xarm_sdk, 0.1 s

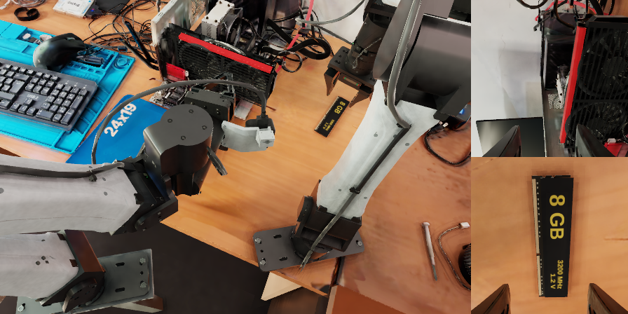R 289 -350 73, -1 0 -100, -72 -69 1, 52. L 238 -74 191, 87 -48 -8, -11 -3 -99, 37. Camera -93 1 564, 47 -15 -87, -19 -98 7
right.set_servo_cartesian([289.4, -350.2, 73.3, 179.5, 0.5, -46.3])
right.set_gripper_position(453)
left.set_servo_cartesian([237.9, -73.8, 190.9, -94.5, -4.3, -118.6])
left.set_gripper_position(323)

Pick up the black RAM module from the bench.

right.set_servo_cartesian([289.0, -350.0, 73.3, 179.4, 0.6, -46.3])
right.set_gripper_position(462)
left.set_servo_cartesian([230.6, -73.0, 189.7, -92.1, -1.5, -119.1])
left.set_gripper_position(326)
